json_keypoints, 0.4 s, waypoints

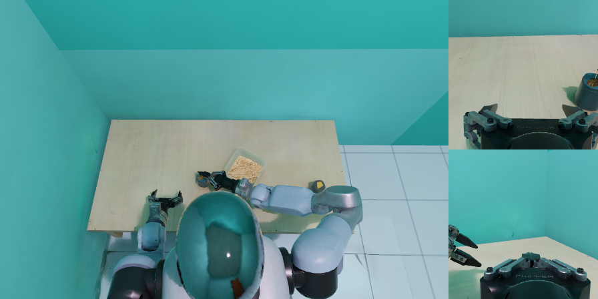R 463 76 141, 50 86 -10, 86 -51 0, 1. L 413 222 95, 79 -9 -60, -14 -99 -2, 104. Camera -42 -8 1335, 45 -3 -89, -10 -100 -2
{"right": {"points": [402.9, -27.1, 152.6, 454.2, 81.3, 140.8, 472.3, 70.6, 140.7]}, "left": {"points": [317.5, 233.0, 167.7, 404.2, 160.5, 93.9, 420.9, 282.9, 96.8]}}

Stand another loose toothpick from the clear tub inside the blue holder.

{"right": {"points": [404.2, -25.7, 153.3, 456.3, 81.1, 133.6, 473.6, 71.0, 134.8]}}
